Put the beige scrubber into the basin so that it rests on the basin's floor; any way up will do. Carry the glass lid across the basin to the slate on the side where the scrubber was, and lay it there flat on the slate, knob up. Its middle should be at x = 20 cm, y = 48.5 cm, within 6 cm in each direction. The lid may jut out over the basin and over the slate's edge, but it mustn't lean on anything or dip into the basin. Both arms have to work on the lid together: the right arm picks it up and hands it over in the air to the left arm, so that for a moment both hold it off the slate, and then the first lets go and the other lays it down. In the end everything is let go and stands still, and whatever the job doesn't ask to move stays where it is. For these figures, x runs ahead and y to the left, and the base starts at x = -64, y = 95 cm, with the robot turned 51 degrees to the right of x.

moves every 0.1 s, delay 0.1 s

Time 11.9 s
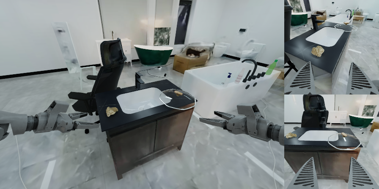C532 R591612368460546579590500544110e598598228 L431617368556555562575500433119e389576231 E500533

B516483511
B516483512
B516484512
B515484512
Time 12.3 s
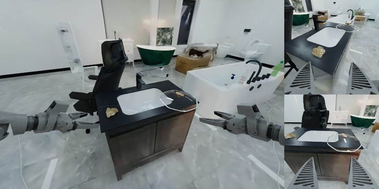C532 R591612368460546579590500544110e598598228 L431617368556555562575500433119e389576231 E500533

B515484511
B515484511
B515484511
B516484511
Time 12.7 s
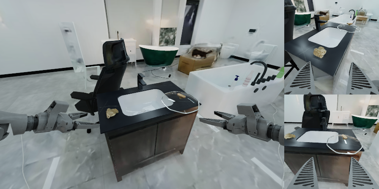C532 R591612368460546579590500544110e598598228 L431617368556555562575500433119e389576231 E500533

B516484511
B516484511
B516483511
B515483511
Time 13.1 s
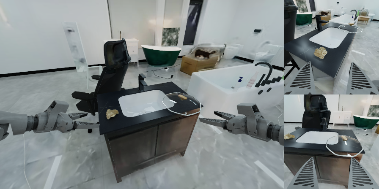C532 R591612368460546579590500544110e598598228 L431617368556555562575500433119e389576231 E500533

B515483511
B515484511
B515484511
B515484512
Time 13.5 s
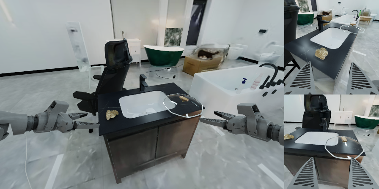C532 R591612368460546579590500544110e598598228 L431617368556555562575500433119e389576231 E500533

B515484512
B516484512
B516484511
B516484511
